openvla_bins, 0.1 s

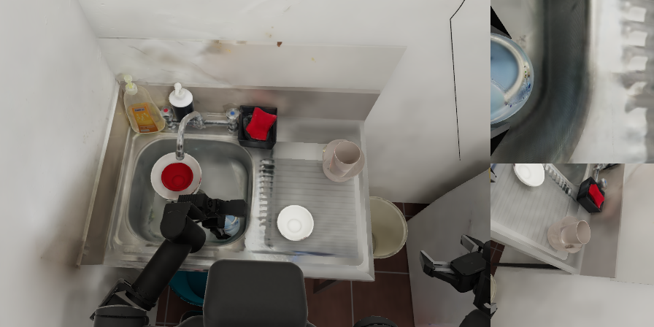R 451 186 946, -32 -48 82, 94 -28 20, 107. L -53 190 1299, 41 36 84, -6 93 -36, 79. Camera 1332, 1 -39 -92

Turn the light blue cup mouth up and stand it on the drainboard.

118 124 138 128 109 129 255 131 122 113 134 137 124 91
